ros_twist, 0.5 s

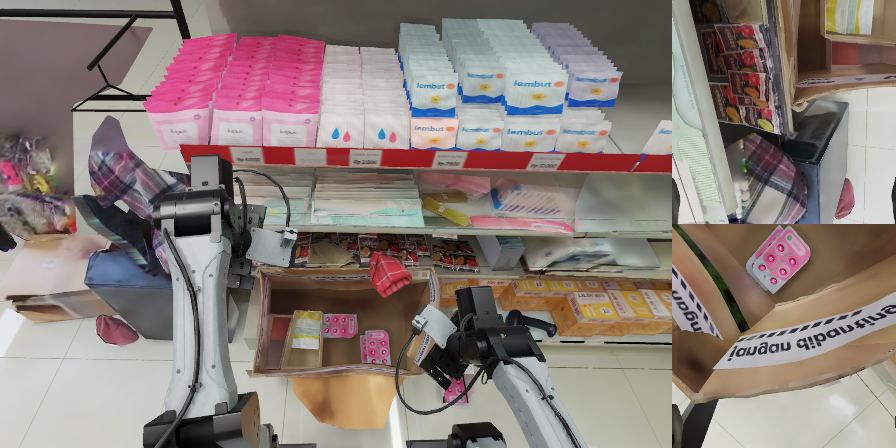R 193 -170 528, 31 14 -94, 74 -66 14, 97. L 312 213 735, 41 -9 -91, -90 13 -42, 98. Camera -59 73 1268, 63 -3 -77, -3 -100 2

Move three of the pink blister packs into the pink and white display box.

right_twist: {linear: {x: 0.028, y: 0.111, z: -0.006}, angular: {x: -0.04, y: -0.09, z: 0.25}}
right_gripper: {position: 0.098}
left_twist: {linear: {x: 0.000, y: 0.000, z: 0.000}, angular: {x: 0.00, y: 0.00, z: 0.00}}
left_gripper: {position: 0.098}
